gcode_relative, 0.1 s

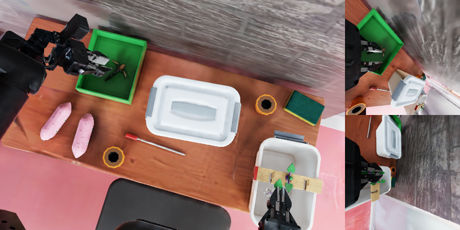R 225 -228 225, 88 5 -47, 5 -100 0, 6. L 447 302 103, 20 -66 -72, -80 -53 26, 30. Camera 203 27 1049, 17 5 -99, 27 -96 0

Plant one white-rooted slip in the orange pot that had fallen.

T1 G91 G1 X-0.8 Y-0.2 Z6.0 A0.0 B0.0 C0.0 S0.0
T2 G91 G1 X0.0 Y0.0 Z0.0 A0.0 B0.0 C0.0 S30.7
